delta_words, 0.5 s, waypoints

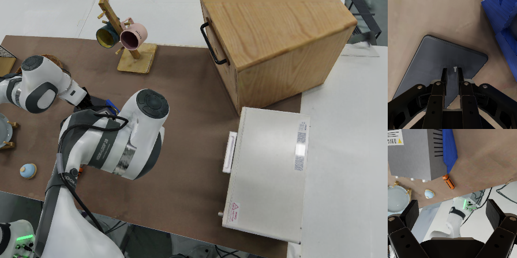R -378 681 217, -64 77 -1, 46 36 -81, 87. L -619 896 470, -1 100 0, 17 0 -99, 18. Camera 924, -17 92 35, 98 18 0

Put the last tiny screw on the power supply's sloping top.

R right 0 tipaway 0 open 1 L right 4 down 7 near 2 ccw 2 tipright 1 close 1
